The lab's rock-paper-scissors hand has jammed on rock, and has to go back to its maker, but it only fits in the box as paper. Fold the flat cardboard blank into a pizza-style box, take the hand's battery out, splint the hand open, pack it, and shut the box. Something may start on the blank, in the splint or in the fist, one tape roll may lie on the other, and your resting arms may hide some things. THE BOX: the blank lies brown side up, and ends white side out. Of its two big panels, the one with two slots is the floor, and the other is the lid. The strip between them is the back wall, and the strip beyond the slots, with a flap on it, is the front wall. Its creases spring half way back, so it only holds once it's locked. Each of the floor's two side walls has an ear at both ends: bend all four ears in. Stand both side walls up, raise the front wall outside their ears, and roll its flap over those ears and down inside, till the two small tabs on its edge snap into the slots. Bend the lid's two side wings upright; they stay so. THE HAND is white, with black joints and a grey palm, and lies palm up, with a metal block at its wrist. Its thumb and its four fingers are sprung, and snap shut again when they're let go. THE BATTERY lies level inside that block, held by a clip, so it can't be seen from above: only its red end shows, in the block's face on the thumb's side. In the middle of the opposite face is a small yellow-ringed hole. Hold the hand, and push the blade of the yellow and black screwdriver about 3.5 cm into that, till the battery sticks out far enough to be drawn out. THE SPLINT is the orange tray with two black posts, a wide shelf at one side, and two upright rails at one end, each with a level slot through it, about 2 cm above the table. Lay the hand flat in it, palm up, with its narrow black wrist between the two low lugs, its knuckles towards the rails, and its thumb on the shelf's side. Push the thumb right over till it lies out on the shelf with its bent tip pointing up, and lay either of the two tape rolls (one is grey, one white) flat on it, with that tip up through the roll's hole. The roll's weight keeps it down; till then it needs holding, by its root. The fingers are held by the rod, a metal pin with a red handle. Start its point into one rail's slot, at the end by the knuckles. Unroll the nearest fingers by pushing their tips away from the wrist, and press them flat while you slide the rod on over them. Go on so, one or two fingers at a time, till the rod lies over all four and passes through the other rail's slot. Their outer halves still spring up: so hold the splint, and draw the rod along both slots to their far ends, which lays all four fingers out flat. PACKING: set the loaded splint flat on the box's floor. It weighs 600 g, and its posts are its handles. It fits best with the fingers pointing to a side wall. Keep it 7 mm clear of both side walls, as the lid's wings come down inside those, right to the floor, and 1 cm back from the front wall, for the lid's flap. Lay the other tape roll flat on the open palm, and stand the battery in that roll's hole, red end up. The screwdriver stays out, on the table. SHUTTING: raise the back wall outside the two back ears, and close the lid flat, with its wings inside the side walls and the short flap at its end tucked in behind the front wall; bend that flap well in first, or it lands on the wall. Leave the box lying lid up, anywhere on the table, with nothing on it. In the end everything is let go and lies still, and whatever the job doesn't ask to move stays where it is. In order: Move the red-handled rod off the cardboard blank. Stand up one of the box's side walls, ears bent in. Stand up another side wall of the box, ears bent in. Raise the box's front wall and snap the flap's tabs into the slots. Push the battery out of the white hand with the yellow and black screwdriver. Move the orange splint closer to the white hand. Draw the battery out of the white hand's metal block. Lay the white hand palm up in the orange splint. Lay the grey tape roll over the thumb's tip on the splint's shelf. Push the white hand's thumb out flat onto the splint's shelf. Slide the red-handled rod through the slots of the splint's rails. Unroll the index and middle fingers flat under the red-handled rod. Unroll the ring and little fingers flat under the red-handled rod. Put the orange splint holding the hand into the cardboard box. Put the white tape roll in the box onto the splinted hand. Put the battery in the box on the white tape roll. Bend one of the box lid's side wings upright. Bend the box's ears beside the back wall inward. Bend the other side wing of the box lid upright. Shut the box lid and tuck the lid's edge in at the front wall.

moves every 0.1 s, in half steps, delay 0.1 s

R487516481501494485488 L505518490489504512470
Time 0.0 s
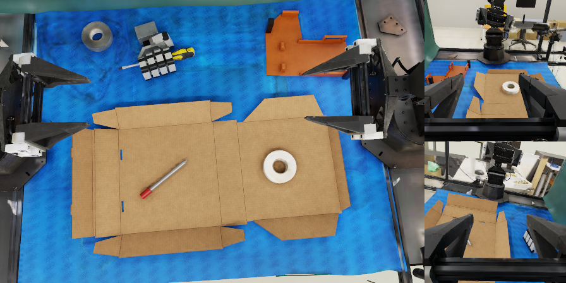C578 R536618296400500496496478597063 L451621290600497502502496400062

R476530462502490470488 L509536478479508524470
R467534448503486461492 L513544470475510532483
R464532441500484460500 L517542464476510534500
R465532443500486460500 L517542464476508534500
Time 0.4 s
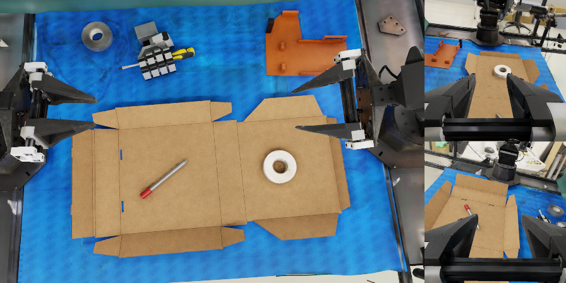C578 R531625291402518490486477596051 L451628287599512498500484401032

R465530443505488460500 L517540464475506537500
R464528441507490461500 L517540464477504538500
R465528443514490463500 L515540465482502538500
R465526443520488467500 L515540465486502539500
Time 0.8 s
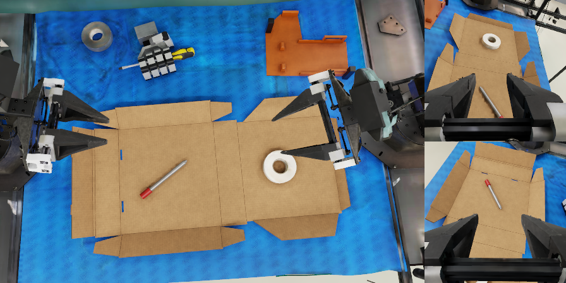C578 R525634281412544484474482595051 L453637281594534492504466406032

R463524445518490466500 L515540465488502538500
R463524445516494467500 L516538467489498540500
R465524443516496469500 L516540467491496539500
R465524443520498472500 L516538467493494541500
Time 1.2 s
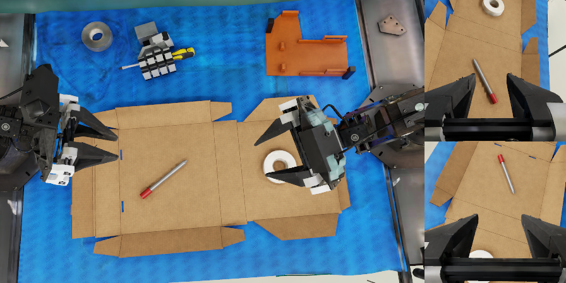C578 R518642272426565487465478591051 L455645276582556489516459410032

R465522443520498474500 L516538467495494540500
R465520443521502476500 L516536467499492539500
R463520445522504479500 L516536467501490538500
R463520445523504481500 L515536465505488537500
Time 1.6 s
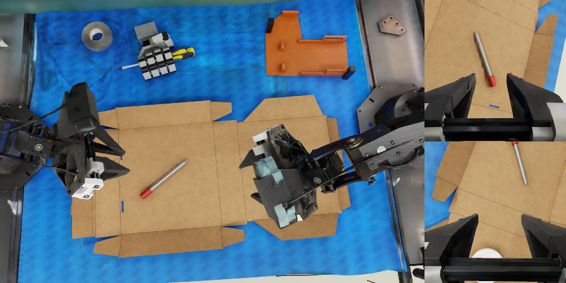C578 R511651263440580497461474588051 L458654270565576491533461414032

R465518443524504483500 L516536467506488536500
R463516443523508488500 L516534467510486533500
R465516443524510491500 L516534469511484532500
R465514443525510493500 L516534469513484529500
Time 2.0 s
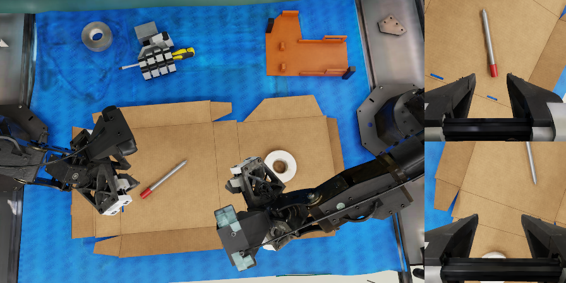C578 R505659255451586513461465585051 L460663265545589499550474418032

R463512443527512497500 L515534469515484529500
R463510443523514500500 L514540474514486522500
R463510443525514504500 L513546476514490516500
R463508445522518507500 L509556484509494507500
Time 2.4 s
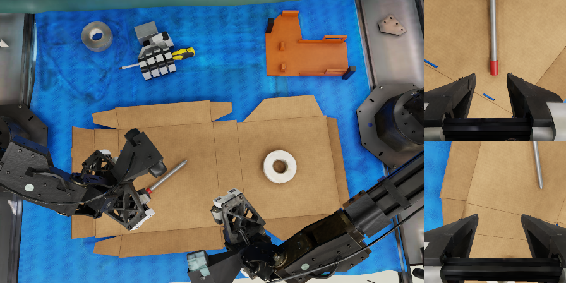C578 R499667246458585532465453581051 L462672260527596510563491423032

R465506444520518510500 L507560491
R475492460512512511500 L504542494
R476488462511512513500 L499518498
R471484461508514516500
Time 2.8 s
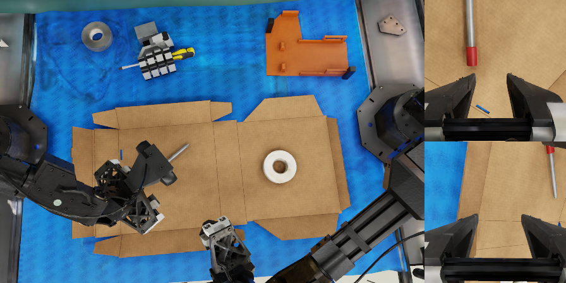C578 R494673239461580546473442577051 L463682259524596513565494424032

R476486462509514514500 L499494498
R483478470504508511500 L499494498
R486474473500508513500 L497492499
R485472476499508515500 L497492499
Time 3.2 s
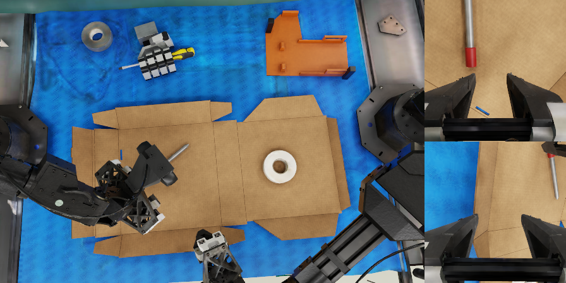C578 R491677235462575554480436575051 L463683259524596513565494424032

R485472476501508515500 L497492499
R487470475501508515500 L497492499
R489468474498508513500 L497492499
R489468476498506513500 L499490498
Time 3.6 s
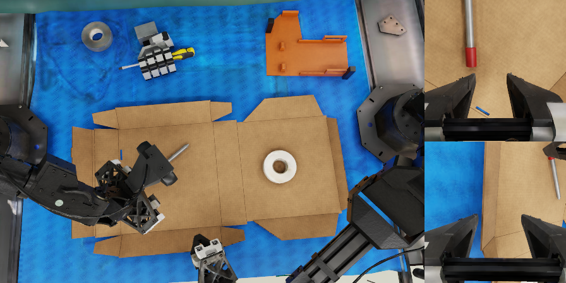C578 R489678233463572558486434574051 L463683259524596513565494424032

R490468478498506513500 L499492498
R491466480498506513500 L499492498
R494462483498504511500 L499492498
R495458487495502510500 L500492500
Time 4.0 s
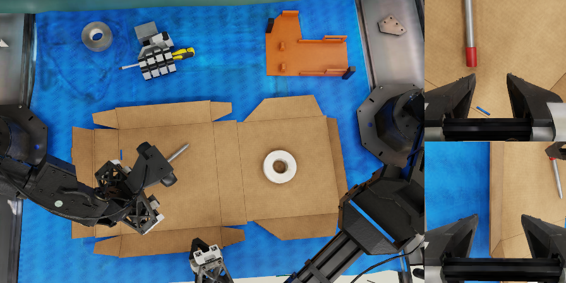C578 R488680231463571560490432573051 L463683259524596514564495424032

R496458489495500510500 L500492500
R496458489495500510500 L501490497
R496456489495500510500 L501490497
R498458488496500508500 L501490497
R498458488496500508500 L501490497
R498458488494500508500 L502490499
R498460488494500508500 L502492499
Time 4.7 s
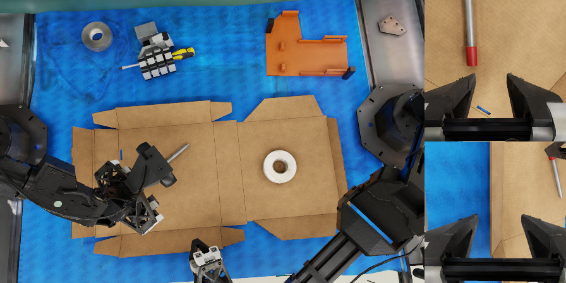C578 R488680231463570561491432573051 L463683259524596514564495424032

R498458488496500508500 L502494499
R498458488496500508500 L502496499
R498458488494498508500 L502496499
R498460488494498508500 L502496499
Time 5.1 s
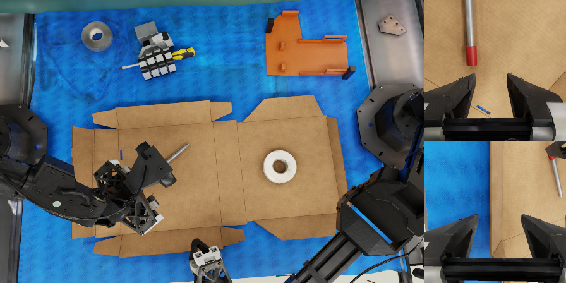C578 R488680231463570561491432573051 L463682259524596514564495424032

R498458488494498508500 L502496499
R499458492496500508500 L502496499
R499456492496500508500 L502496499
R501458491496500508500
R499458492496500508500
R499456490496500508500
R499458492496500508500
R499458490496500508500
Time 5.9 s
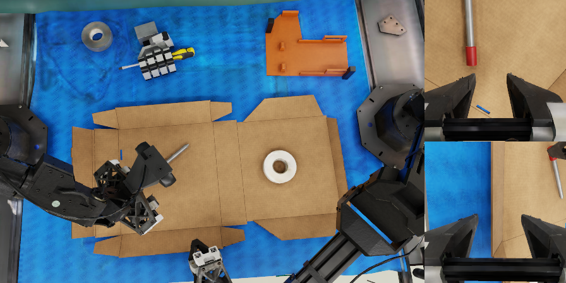C578 R488680231463570561491432573051 L463682259525596514564494424032

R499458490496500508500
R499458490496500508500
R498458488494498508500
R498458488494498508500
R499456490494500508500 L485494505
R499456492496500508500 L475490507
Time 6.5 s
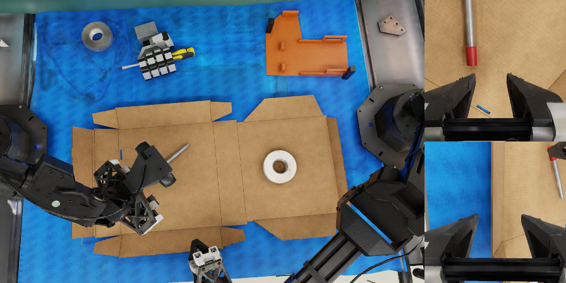C578 R487680231463570561491432573051 L463682259525596514564494424032

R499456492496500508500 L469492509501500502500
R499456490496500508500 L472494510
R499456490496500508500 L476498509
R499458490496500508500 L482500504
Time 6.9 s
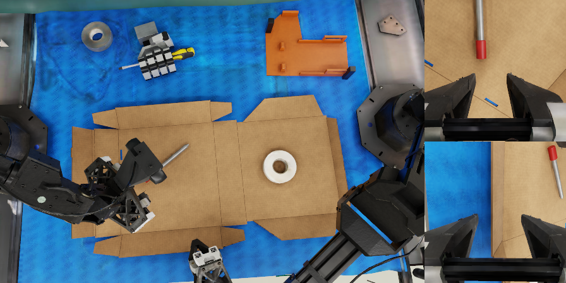C578 R488680231463570561491432573051 L459679260525596514564494423032

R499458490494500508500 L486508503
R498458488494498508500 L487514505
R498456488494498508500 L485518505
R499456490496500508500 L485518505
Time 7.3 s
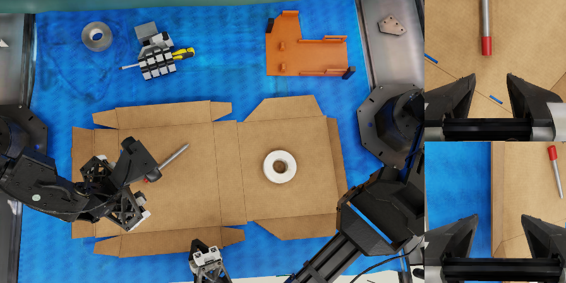C578 R487680231463570561491432573051 L457680261525596514564494423032

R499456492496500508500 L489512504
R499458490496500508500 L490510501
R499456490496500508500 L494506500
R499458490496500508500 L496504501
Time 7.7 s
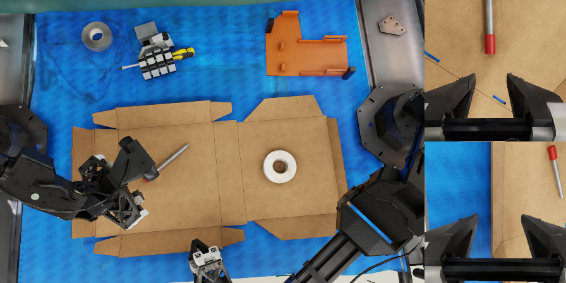C578 R488680231463570561491432573051 L456681261525596514564494423032

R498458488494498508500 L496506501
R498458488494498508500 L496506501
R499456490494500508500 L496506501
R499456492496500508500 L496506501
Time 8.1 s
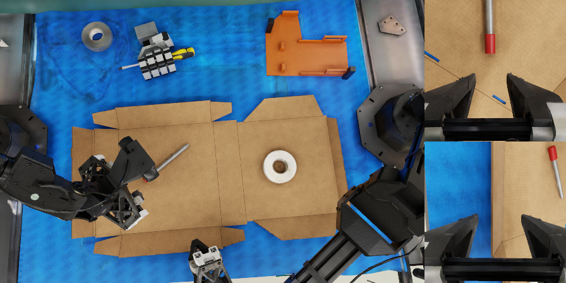C578 R487680231463570561491432573051 L456681261525596514564494423032

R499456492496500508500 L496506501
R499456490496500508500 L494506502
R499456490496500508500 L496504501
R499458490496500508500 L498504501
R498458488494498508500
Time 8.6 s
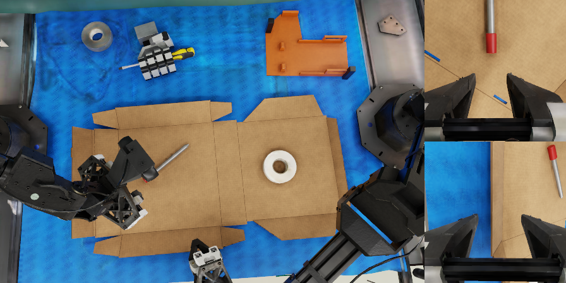C578 R488680231463570561491432573051 L455682261525596514564494423032

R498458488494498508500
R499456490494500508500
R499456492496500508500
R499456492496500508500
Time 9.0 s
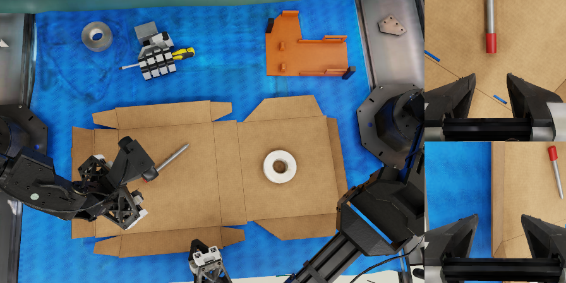C578 R487680231463570561491432573051 L455682261525596514564494423032

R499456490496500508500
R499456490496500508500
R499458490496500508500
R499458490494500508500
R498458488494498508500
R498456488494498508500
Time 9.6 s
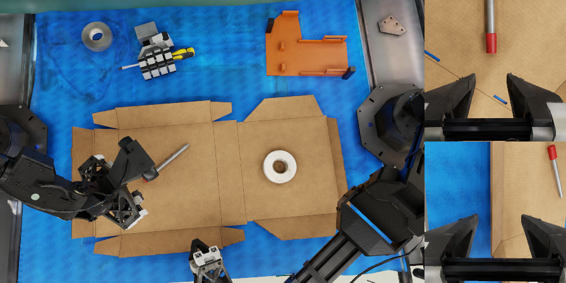C578 R488680231463570561491432573051 L455682261525596514564494424032

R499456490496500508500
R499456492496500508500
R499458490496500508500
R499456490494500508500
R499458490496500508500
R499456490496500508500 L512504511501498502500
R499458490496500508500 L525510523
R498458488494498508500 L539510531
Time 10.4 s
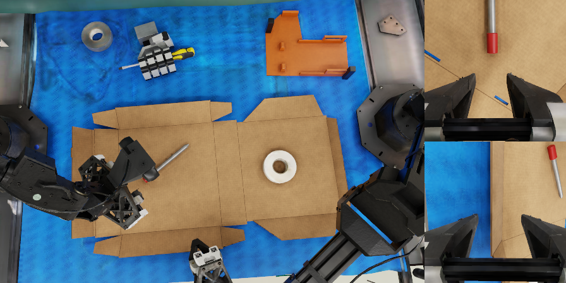C578 R488680231463570561491432573051 L455683262523596514564496423032

R498458488494498508500 L546506533
R499456490494500508500 L533502522
R499456490496500508500 L527504516
R499456490496500508500 L526508512499498496500
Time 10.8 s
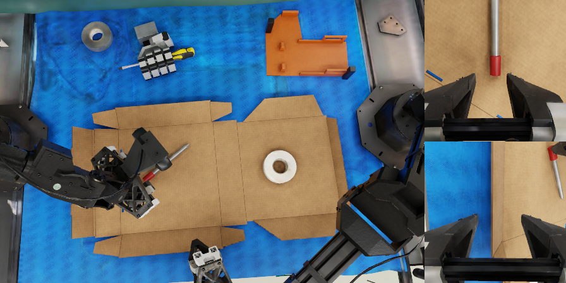C578 R487680231463570561491432573051 L460685266522596515565497424032

R499458490496500508500 L526510512
R499458490494500508500 L521506512
R499456490494500508500 L517506507
R499456490496500508500 L514508504
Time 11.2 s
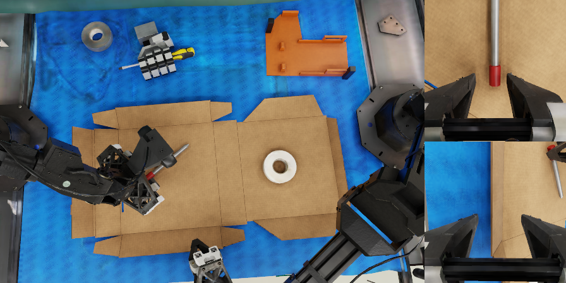C578 R488680231463570561491432573051 L462688268522596515565496424032

R499456490496500508500 L514510504
R499458490494500508500 L512508504
R498458488494498508500 L508508504
R498456488494500508500 L506502504
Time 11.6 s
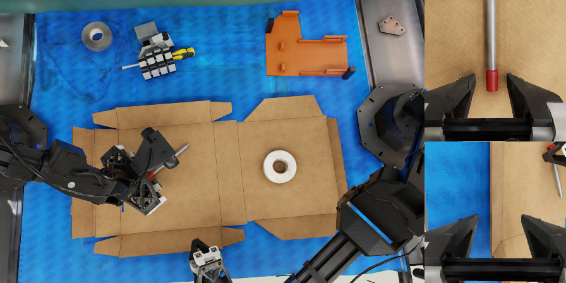C578 R488680231463570561491432573051 L463690268523596515565496424032

R499456490496500508500 L504500505
R499458490496500508500 L505500507
R499458490494500508500 L504500505
R498458488494498508500 L504500505
R499456490494500508500 L504500505
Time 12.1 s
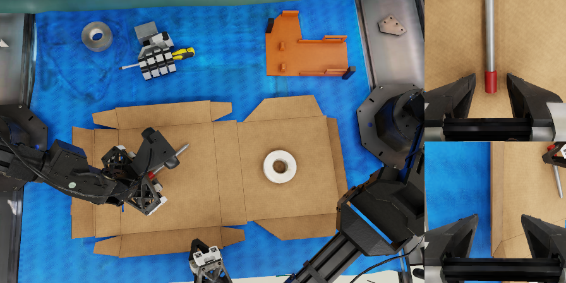C578 R488680231463570561491432573051 L463690268524596514565495424032

R499456490496500508500 L502500506
R499456490496500508500 L505500507
R499458490496500508500 L503500508
R499458490494500508500 L504500505
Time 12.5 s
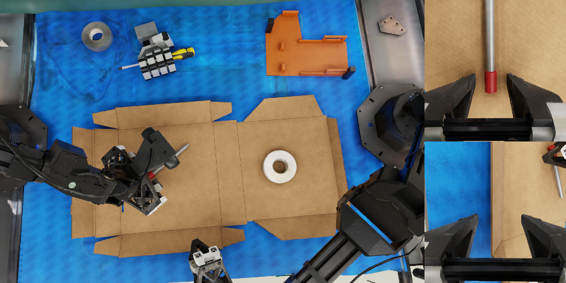C578 R488680231463570561491432573051 L463690268524596514565495424032

R498458488494498508500 L502500506
R499456490496500508500 L502500506
R499456490496500508500 L503500508
R499458490496500508500 L505500507
R498458488494498508500 L503500508
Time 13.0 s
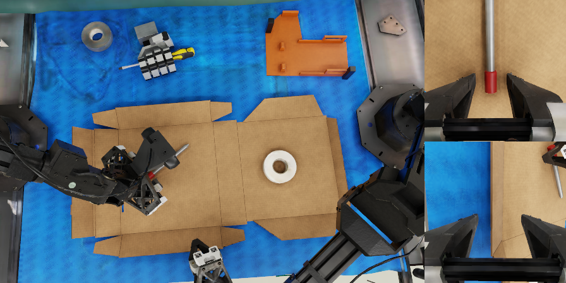C578 R488680231463570561491432573051 L463690268524596514565495424032

R498458488494498508500 L503500508
R499456490494500508500 L502500506
R499456492496500508500 L503500508
R499456492496500508500 L502500506
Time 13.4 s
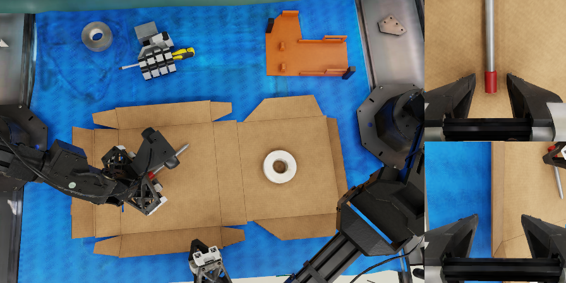C578 R487680231463570561491432573051 L463690268524596514565495424032

R499456490496500508500 L502500506
R499456490496500508500 L505500507
R499458490496500508500 L502500506
R499458490494500508500 L502500506
R498458488494498508500 L505500507
R499456490496498508500 L503500508
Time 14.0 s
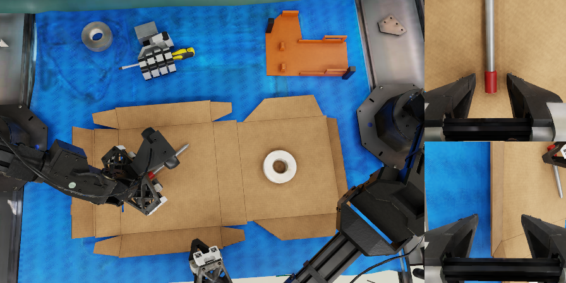C578 R488680231463570561491432573051 L463690268524596514565495424032

R499456490496500508500 L502500506
R499456490496500508500 L504500505
R499458490496500508500 L505500507
R499458490494500508500 L505500509498496501500
R498456488494498508500 L505500509
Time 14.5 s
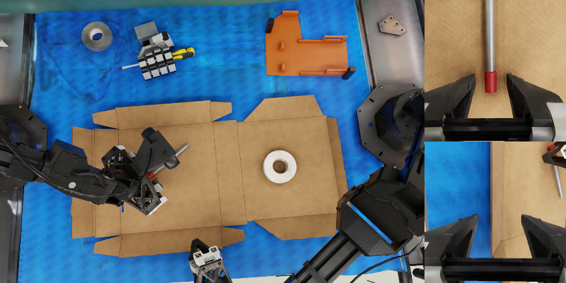C578 R488680231463570561491432573051 L463690268524596514565495424032

R498456488494498508500 L508500510
R499456490496500508500 L508500510499496498467
R499456492496500508500 L508500510499498498467
R499458490496500508500 L505500509499498498482
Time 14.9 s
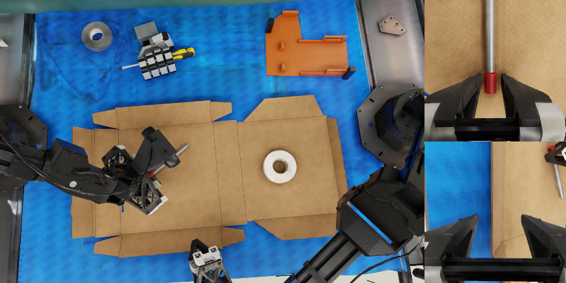C578 R488680231463570561491432573051 L464690268524596514565495424015

R499456490494500508500 L505500507499498498488
R499458490496500508500 L505500507500498500488
R499456490497500510500 L505500507500498500488
R499458490496500508500 L505500507
R497458491494500508500 L505500507
R498458488494498508500 L503500508
R498458488494498508500 L505500507
R500456489496500508500 L505500507
R501456491496500508500 L505498507
